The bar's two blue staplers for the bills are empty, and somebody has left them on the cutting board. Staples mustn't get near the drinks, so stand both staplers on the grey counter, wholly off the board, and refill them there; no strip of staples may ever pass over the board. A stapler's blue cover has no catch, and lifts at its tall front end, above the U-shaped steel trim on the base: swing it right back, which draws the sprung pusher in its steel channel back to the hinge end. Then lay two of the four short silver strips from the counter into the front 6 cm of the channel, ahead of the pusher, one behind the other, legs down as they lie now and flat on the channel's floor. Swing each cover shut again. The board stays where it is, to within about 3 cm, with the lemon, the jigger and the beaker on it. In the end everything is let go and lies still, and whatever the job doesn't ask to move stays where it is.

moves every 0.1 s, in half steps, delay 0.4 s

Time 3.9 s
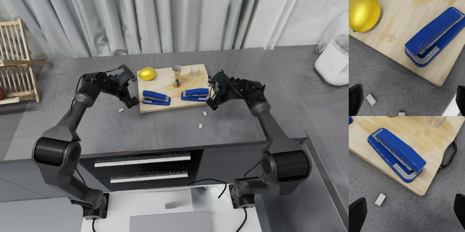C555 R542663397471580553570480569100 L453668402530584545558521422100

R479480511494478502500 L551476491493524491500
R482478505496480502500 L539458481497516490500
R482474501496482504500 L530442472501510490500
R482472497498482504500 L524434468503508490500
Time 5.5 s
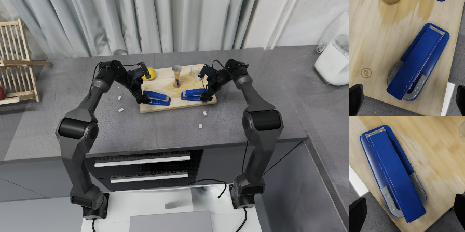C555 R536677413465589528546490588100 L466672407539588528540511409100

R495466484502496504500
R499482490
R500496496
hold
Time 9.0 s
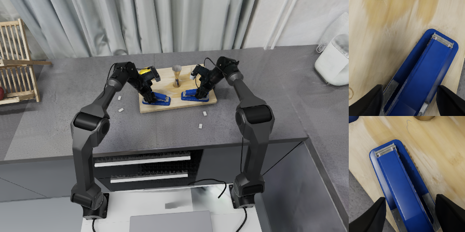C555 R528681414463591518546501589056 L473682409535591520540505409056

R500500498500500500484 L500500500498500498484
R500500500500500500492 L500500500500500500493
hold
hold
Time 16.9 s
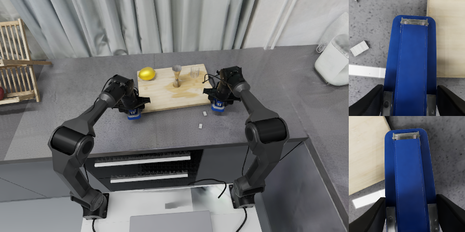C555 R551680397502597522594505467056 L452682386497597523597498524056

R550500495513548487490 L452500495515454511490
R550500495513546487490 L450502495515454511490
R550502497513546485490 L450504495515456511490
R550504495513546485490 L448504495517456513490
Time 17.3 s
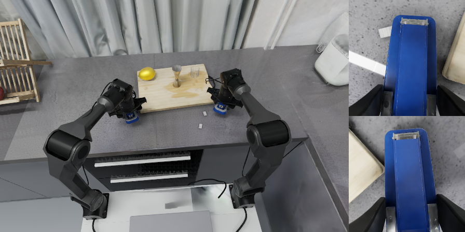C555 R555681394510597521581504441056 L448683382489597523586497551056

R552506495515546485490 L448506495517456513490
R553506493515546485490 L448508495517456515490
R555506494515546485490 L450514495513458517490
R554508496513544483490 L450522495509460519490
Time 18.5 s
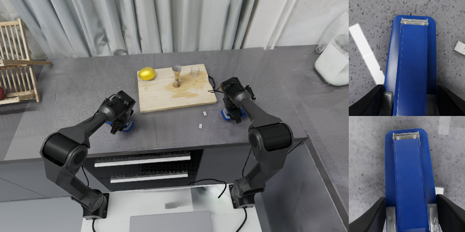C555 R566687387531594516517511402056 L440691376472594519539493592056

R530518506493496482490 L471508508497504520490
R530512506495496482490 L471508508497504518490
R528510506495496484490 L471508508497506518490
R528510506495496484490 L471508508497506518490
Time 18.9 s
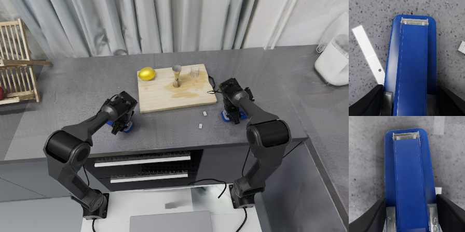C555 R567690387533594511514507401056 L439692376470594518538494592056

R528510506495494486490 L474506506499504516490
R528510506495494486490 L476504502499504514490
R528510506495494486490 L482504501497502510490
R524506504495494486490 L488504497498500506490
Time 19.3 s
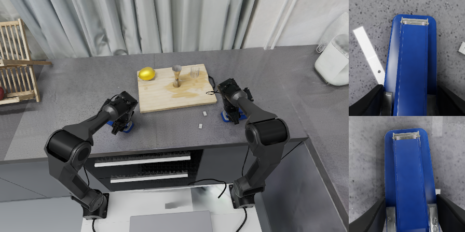C555 R567691387534593511514507401056 L439693376469593518539495592056

R518502503497496490490 L492504495
R514500501498498494490 L494504496
R512502499498498494490 L496504496
R510502499 L496504496
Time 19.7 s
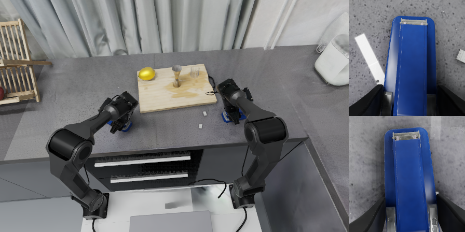C555 R568692388537592510516505401056 L437693377464592519541497591056

R508500499 L496502496
R504500496 L496502496
R502502496 L498502496
R502500496 L498502496
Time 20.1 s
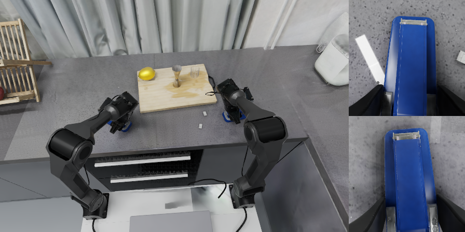C555 R570692388539592511517504402056 L437693377464591519541497591056

R502500496 L498502496
R502502496 L498502496
L498502496
L498502496
L498502496
R500500498 L498502496
R500498498 L498500496
L498500496
R500496498 L498498496
R500496498500500500514 L498498496498500500515
R500496498500500500514 L500496496498500500515
R500492498500500500532 L502492500500500498532
R496488500500500502523 L506482504504500496522
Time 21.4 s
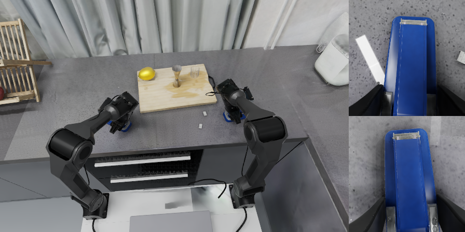C555 R570692388539591511517504402056 L436693377464591519541497591056

R496468500508500507511 L508464507511500491510
R494448502513502511500 L507444509515498485500
R496452504517514519500 L505446508516486477500
R496466504514526525500 L503460508512472471500
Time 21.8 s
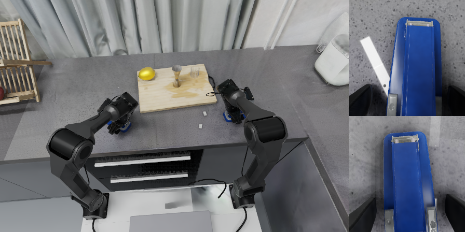C555 R571692388540591510518503402088 L435693376462591516541501591089

R496478506514536531500 L501472510508462466500
R495484510514540533500 L503476510508458464500
R493486512514540533500 L505476510506458464500
R491486511514540533500 L507478511506456464500
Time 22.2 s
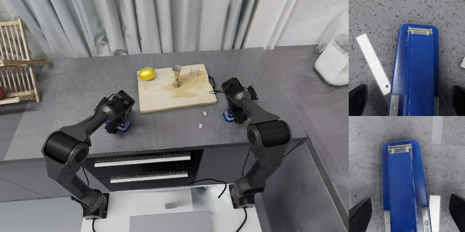C555 R573687387536593511511508401089 L434690376467593517536496593090

R491486513514540533500 L507478512508458464500
R491486515514540535500 L507480511508456462500
R487484517514528527491 L513480513508470472490
R483484517511514517491 L519476515511484481490
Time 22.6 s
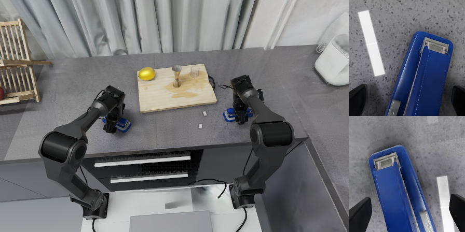C555 R575688386525597507487511401089 L431690376478597510512492599090

R481482519511506511494 L521474517511494487495
R481482521511502509500 L521474517513496489500
R481482521511502509500 L521474517513496489500
R481482521511502509500 L521472517513496489500
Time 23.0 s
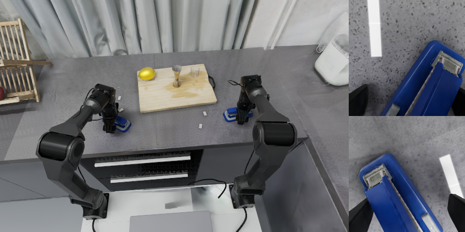C555 R576688385515599506470510405081 L430690376486599506494493600081

R485484517510502507476 L519476517511496491476
R489488511506500502476 L513484513509498493476
R493492508504500502488 L507492509504500496489
R496496504 L504496504
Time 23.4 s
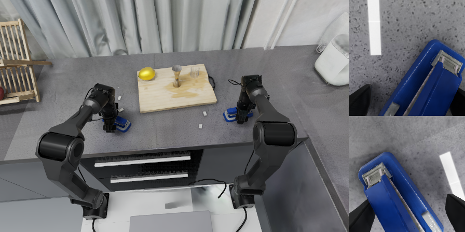C555 R575688386513599507469511406080 L431689376488599507493492599080

R496498502 L502498504
hold
hold
R500500500500498498483 L500500504502500500483
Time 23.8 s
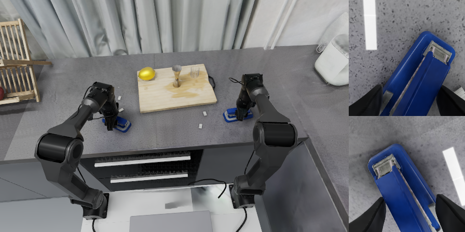C555 R574686387512599509467513406057 L432687378491599510492489599057

R500500500500500498483 L500500502502500500483
R500500500500500500492 L500500500500500500492
hold
hold
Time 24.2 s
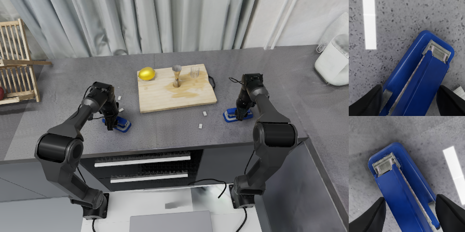C555 R574686387511599510467513406049 L433687378491599510492489599048

hold
R500502500498500500487 L498502498498500500488
R500502500498500500487 L498502498498500500488
R500502498498500500493 L498502498498500500494
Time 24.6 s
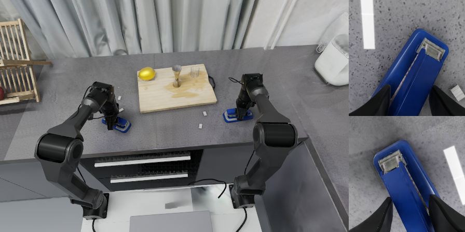C555 R574686387511599510468513406041 L433687378491599511492488599040

hold
hold
hold
R502502500500500500484 L500502498500500500484
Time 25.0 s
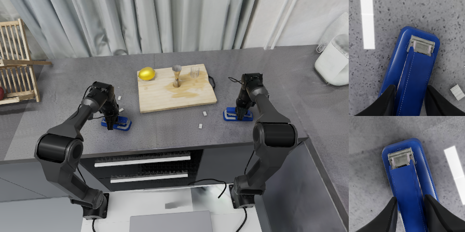C555 R574686388511599510468514406030 L433687378491599511492488599030

R502502500500500500484 L500502498500500500484
R500502500500500500490 L500502500500498500491
R500502498498500500491 L500502500500498500492
R500502498498500500491 L500502500500498500492
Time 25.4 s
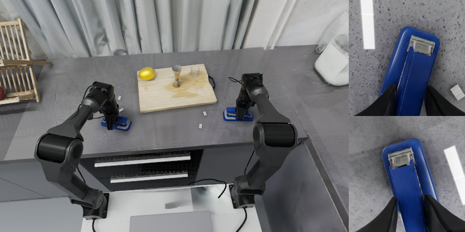C555 R574686388511599510468514406024 L433687378491599511492488599023

hold
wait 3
R500502500500500500514 L500500500500500502515
R500500500500500500514 L500500500500500502515
R500490500502500500527 L500490500502502500527
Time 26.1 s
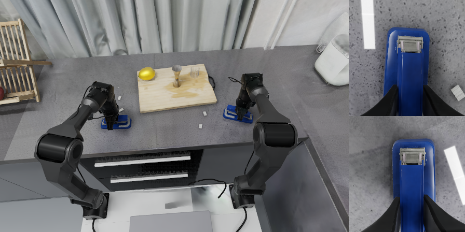C555 R574686388511599510468514406023 L433687378491599511492488599023

R500478500506500498520 L500480500504504500518
R500446500516492495509 L502448500514512501508
R498414502527484492500 L502416500526520502500
R498414502529472486500 L504416500530532506500
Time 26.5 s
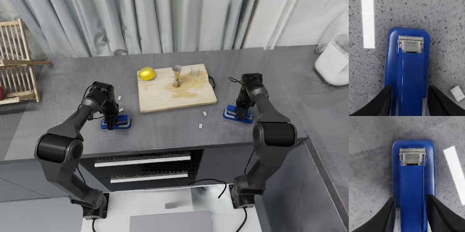C555 R574686388511599510468513406045 L433687378491599511490488599047

R496430500527464482500 L506430500529540512500
R496448500520460477500 L506448502525544520500
R496458502516458475500 L504458500521546523500
R496466504512456473500 L504464504518546525500
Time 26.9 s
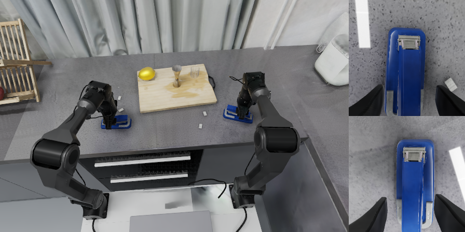C555 R574677387513597519474522406054 L433678377493598520496480598054

R496470504510456471500 L504468506516548527500
R496474504508456470500 L505472508514548529500
R498478506506456470500 L505476508514548531500
R498482506504458468500 L505480508512546533500
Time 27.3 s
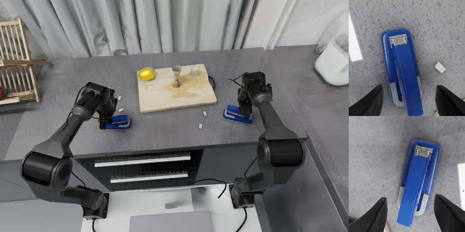C555 R572670385519594528498529404054 L433672375489595530520473594054

R498484506502458468500 L505482510512546535500
R498486506502458466500 L505484510512544535500
R498488506500458466500 L503484510510544537500
R498490506500460464500 L503486510510544537496
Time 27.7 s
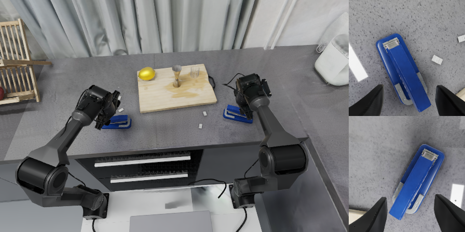C555 R571668384525591533525527407054 L434670373484592536545475586054

R498492506500460464500 L503488510509544539500
R500492506500460464496 L503488510509544539500
R500492506500460462500 L503488512509544541500
R497492508500460462500 L503488512511544541500
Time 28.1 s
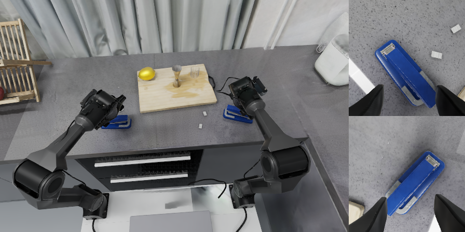C555 R569668383532587536548518414054 L434670372477588541565483574053

R497494508500462462500 L503490512511542541500
R499496508499462460500 L503492512511542543500
R499498508499462460500 L505492512509542543500
R499500508499462458500 L505496512509542545500
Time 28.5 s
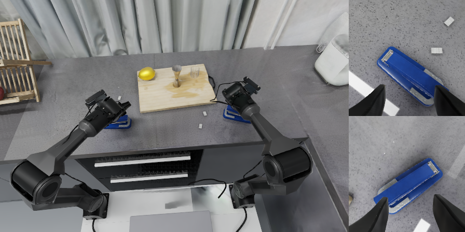C555 R568668381540582541567505426051 L434670371470583547581496558051

R500502506499462458500 L505498512511540545500
R500508506499462458500 L505502510511540545500
R500512506499464458500 L505506510511540545500
R498516506499464460500 L505510510509538545500
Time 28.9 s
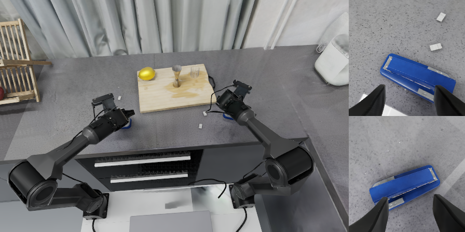C555 R567670381546576546579488441051 L434672369465577554590512541051

R499516508500468462500 L505512512509536541500
R501512508500474468500 L505506514510530535500
R503510508502480474495 L505504514508524529495
R503510508502484476495 L505502514508520525495
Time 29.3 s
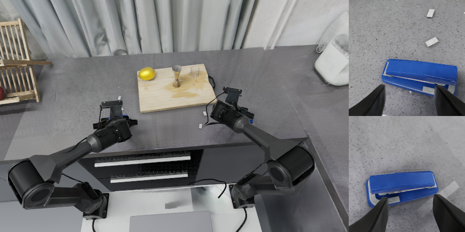C555 R565674380549569553586471458051 L435676369462568562593530523051

R504510506501488478500 L503504512506518524500
R504510506499488478500 L503506512506516524500
R506510506499488478500 L503506512506516524500
R506510506499488478500 L503504512506514524500
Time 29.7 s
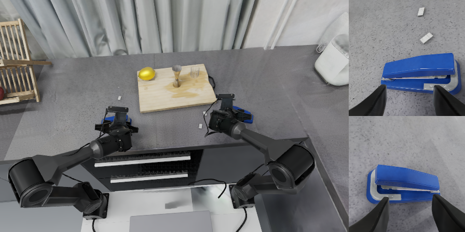C555 R565677379550564559587460469047 L435678369463563568591539513047

R508504507501492482500 L501498512507512520500
R508498507503496486500 L501492514507508516500
R510496507503498488500 L501488514505506514500
R510494505503500490500 L499488512505506514500
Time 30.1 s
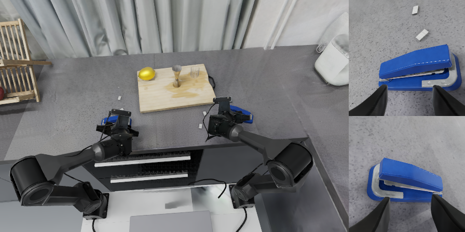C555 R564680379550561561585454475047 L435681368463561570589545507046

R512494505503500490500 L499488512505506514500
R512494505503500490500 L499488512505506514500
R510496503503500490500 L499488510505504512500
R508496501501500492500 L498490506503502508500
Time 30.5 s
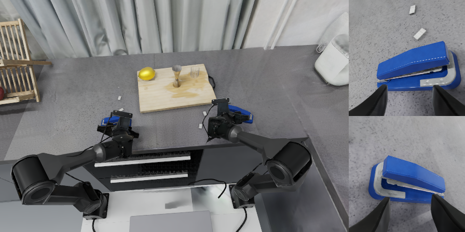C555 R564680379550561562585453477047 L435682368463560571588547506046

R508496499 L496494504
R506498498 L496496502
hold
hold
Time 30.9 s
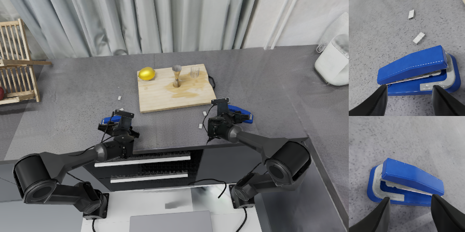C555 R565680380551558563584450477047 L436681370463557573586551504046

hold
hold
hold
R499508512500502498500 L505508508502502502500
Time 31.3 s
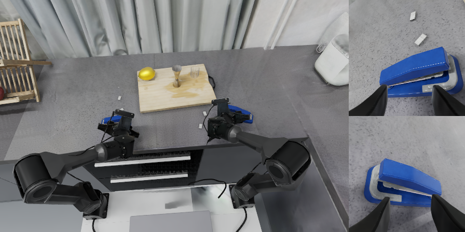C555 R565680380552558563583450477047 L435681370462556573585552504046

R499516522500502496500 L513516517
R500514526 L515518523502504502500
R502504528 L514514525
R500496528506502504500 L510506525
R500494526506502504500 L507502522
R499490518506502504500 L505498514
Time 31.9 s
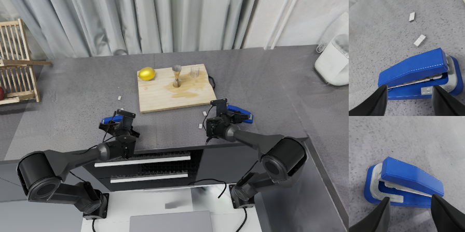C555 R565683382555557561581446478047 L436682372461555574584555503046

R497488512506502506500 L504494506
R497482508504502506500 L504488502
R499476508504502506500 L502482502
R510452507504502504500 L494462504
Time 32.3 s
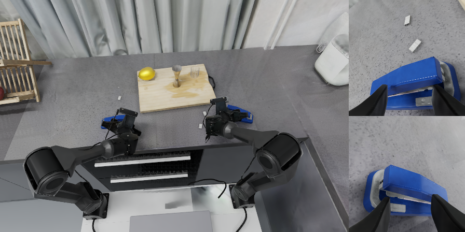C555 R566683385555556562580445478047 L437684375462555574583555502046

R518432503504502506500 L486440505502498494500
R534416498503506512490 L470426506499496490491
R548414495501508520490 L456420505495494486491
R557426492498510532492 L446432504488492473493
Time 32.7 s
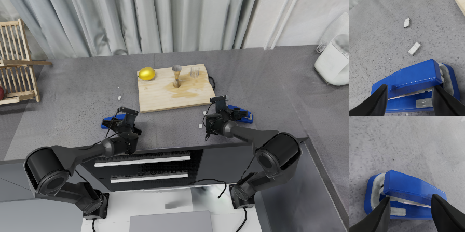C555 R566681386555556562581445478047 L437682376463555575583555501046

R555440492497510542500 L444444504482492463500
R548456495499506550500 L450462505481496455500
R542466499502502554500 L459470507483500449500
R538472504506498557500 L465478512488504445500
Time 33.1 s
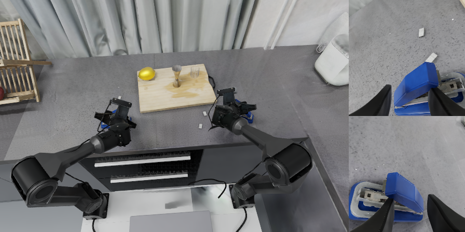C555 R574669385554561558583450475036 L430670377462559571586551504036

R536474508510494557500 L471478518494506443500
R533480518514494557500 L474486524498506444500
R532486526521494553500 L476490532502506444500
R532492534525494552500 L477502539504506444500
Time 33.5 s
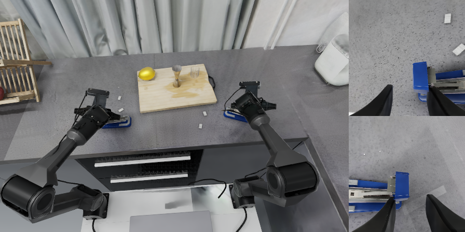C555 R586667379542579545590470469034 L416668374470578555595532506035

R534500536525496552500 L479506543508504442500
R532498538527498552506 L483504545512502443506
R531494540531502550506 L483500545514498443506
R531496540533504550508 L483502545516496443507
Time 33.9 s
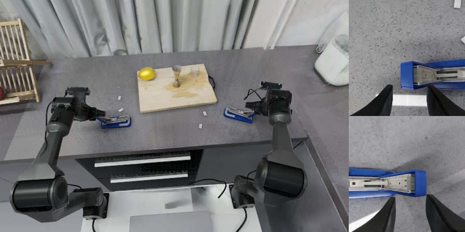C555 R594670375516590540595497469034 L408671372493590542600506505035

R533500540535506548506 L481504545518494443505
R534506538541510543508 L483510545527490448507
R532506538546514535506 L485512545533488454505
R524500538542514525500 L495502542532486464500
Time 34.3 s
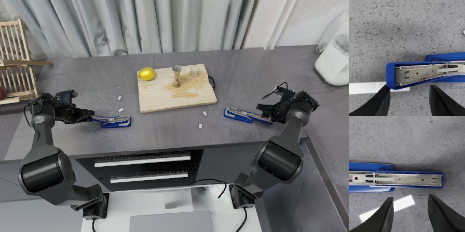C555 R599677373489591540592525470042 L403678372520592534597477505043

R530456536536518506500 L489458539531482480500
R538412533530524494500 L481414539530478494500
R532414534526522494500 L488416537528480496500
R520428535526518496500 L504430534524486494500
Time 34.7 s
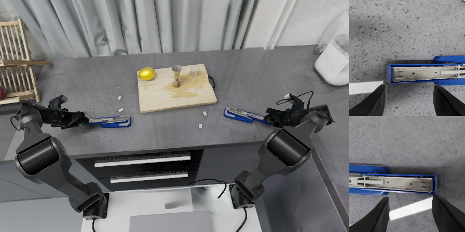C555 R603683372471583548584546472049 L398685373539584538590456505049

R508448535524512500500 L514450529521490489500
R508454535524512502500 L518456527519492487500
R508454535524512502500 L520454529519492487500
R508454535524512502500 L520454529519492487500
